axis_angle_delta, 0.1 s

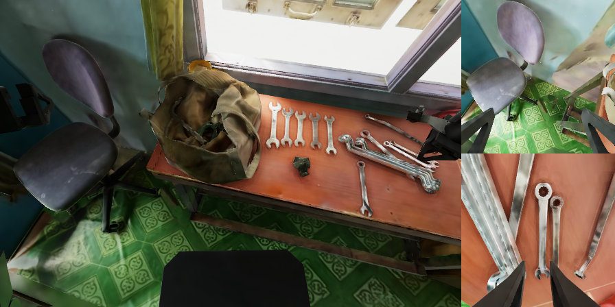R 479 -491 42, 1 0 -100, 75 -66 1, 28. L 491 412 210, 75 16 -65, 21 -98 0, 99. Base. Camera 219 25 501, 50 -2 -87, -2 -100 1

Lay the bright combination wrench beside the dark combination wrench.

right position: 0.0 -0.1 -1.4; rotation: 0.95 0.28 -0.10 0.4; gripper: 2.7
left position: 0.0 0.0 0.0; rotation: -0.53 -0.46 0.71 0.1; gripper: 9.9
base: 0.0 0.0 0.0
